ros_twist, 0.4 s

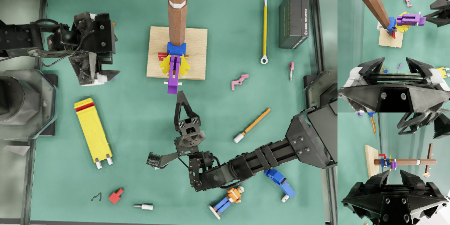R -2 -2 137, 96 26 4, -4 0 100, 39. L 96 158 173, 21 -52 -83, -98 -7 -20, 73. Camera -154 8 795, 17 3 -98, 1 -100 -3

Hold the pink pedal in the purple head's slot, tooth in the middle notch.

right_twist: {linear: {x: -0.020, y: 0.017, z: 0.040}, angular: {x: 0.06, y: 0.03, z: 0.11}}
right_gripper: {position: 0.039}
left_twist: {linear: {x: -0.012, y: 0.100, z: 0.015}, angular: {x: -0.13, y: 0.17, z: 0.35}}
left_gripper: {position: 0.074}
